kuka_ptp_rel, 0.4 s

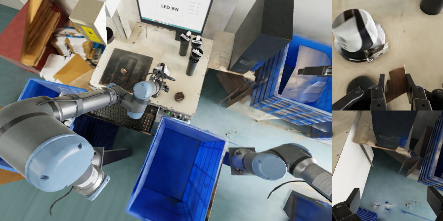R joints -73 -53 -113 -77 82 15, 366 -543 421, 48 -1 -88, -2 -100 1, 87. L joints -122 -116 -119 -1 92 -3, 480 23 74, 50 -28 -82, -49 -87 0, 30. Camera 102 0 868, 24 0 -97, 0 -100 0

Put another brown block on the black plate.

L: PTP_REL {A1 3.23, A2 0.57, A3 -1.08, A4 0.51, A5 -2.49, A6 3.60}
L: GRIP(0.0)
